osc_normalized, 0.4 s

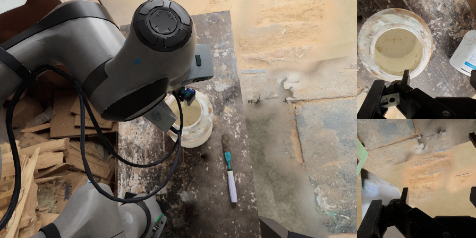R 349 -361 408, 47 -1 -88, 1 100 0, 88. L 396 246 314, 13 19 -97, 39 89 23, 88. Camera 199 99 855, 21 18 -96, 23 -97 -13

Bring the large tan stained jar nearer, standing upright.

[0.000, 0.000, 0.000, 0.000, 0.000, 0.000, -1.00, 0.005, 0.000, 0.003, 0.006, -0.003, -0.001, -1.00]
